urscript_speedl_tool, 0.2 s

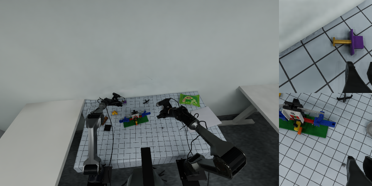R 143 693 421, -25 83 51, 89 -1 45, 15. L -225 934 690, 41 76 50, 83 -9 -55, 23. Camera 984, -2 75 66, 100 3 0

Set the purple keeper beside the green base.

speedl(in_tool([0.000, 0.000, 0.000, 0.00, 0.00, 0.00]), a=5) # right
rq_move(217) # right
speedl(in_tool([-0.002, 0.002, 0.036, 0.00, 0.00, 0.00]), a=5) # left
rq_move(201) # left
